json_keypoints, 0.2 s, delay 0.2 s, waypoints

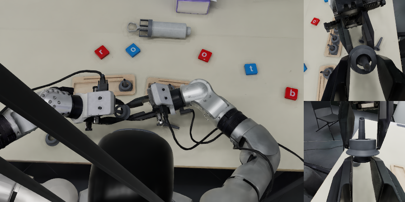R 249 50 139, -29 94 -16, 94 31 13, 21. L 242 65 162, 20 -76 -62, -97 -6 -23, 32. Camera -77 -31 955, 40 3 -91, 7 -100 0
{"right": {"points": [284.5, -63.1, 158.0, 230.3, 43.7, 136.3, 268.4, 56.4, 141.6]}, "left": {"points": [218.6, 156.7, 235.4, 217.3, 63.6, 155.5, 267.3, 66.8, 167.5]}}

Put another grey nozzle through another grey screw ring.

{"right": {"points": [284.8, -63.0, 159.3, 235.4, 45.3, 138.0, 263.6, 54.8, 142.1]}, "left": {"points": [218.4, 156.3, 235.0, 213.1, 62.6, 154.5, 270.5, 66.3, 168.2]}}
